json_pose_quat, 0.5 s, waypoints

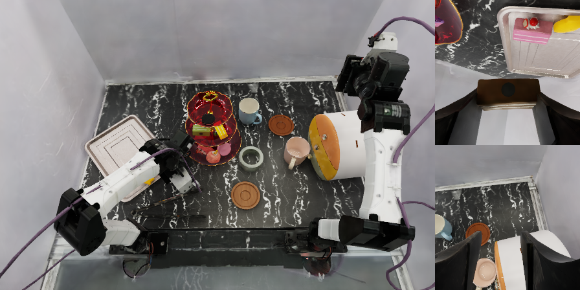R 379 -361 408, 94 -13 -32, -14 -99 0, 48. L 274 212 144, 40 14 -91, -63 77 -15, 55. Camera -161 9 965, 50 2 -86, -1 -100 -3
{"right": {"position": [0.379, -0.361, 0.408], "rotation": [0.041, 0.810, -0.057, 0.582], "gripper": 0.048}, "left": {"position": [0.274, 0.212, 0.144], "rotation": [0.216, -0.342, 0.914, -0.002], "gripper": 0.055}}

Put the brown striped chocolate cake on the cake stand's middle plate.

{"right": {"position": [0.379, -0.360, 0.408], "rotation": [0.044, 0.809, -0.059, 0.584]}, "left": {"position": [0.293, 0.084, 0.211], "rotation": [0.339, -0.164, 0.925, 0.050], "gripper": 0.014}}
